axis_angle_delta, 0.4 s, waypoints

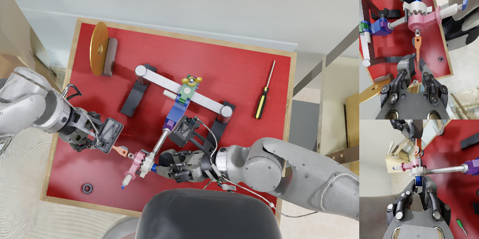R 246 79 172, -12 89 -44, 69 -25 -68, 18. L 285 217 173, -17 -54 -82, -94 34 -2, 7. Camera 179 26 1255, 16 2 -99, 13 -99 0

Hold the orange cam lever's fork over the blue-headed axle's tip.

right position: 0.0 0.0 0.0; rotation: -0.96 0.26 -0.12 0.1; gripper: 0.0
left position: -0.3 -1.0 0.0; rotation: -0.78 -0.61 -0.14 0.1; gripper: 0.0
